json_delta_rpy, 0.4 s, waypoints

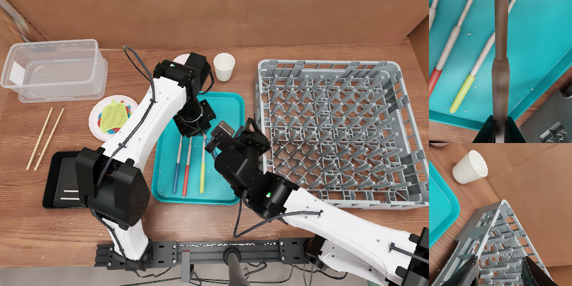R 320 -54 218, 94 -11 -31, 22 -49 84, 30. L 334 67 149, -10 -20 -97, 45 -88 13, 8. Camera 70 35 793, 33 0 -94, -2 -100 -1

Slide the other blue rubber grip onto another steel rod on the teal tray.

{"right": {"position": {"x": 51.3, "y": -15.6, "z": -19.3}, "rotation": {"roll": 27.5, "pitch": 12.7, "yaw": -12.9}, "grip": 0.33}, "left": {"position": {"x": -38.1, "y": 29.3, "z": -53.6}, "rotation": {"roll": 6.3, "pitch": 3.9, "yaw": -28.6}, "grip": 0.00}}
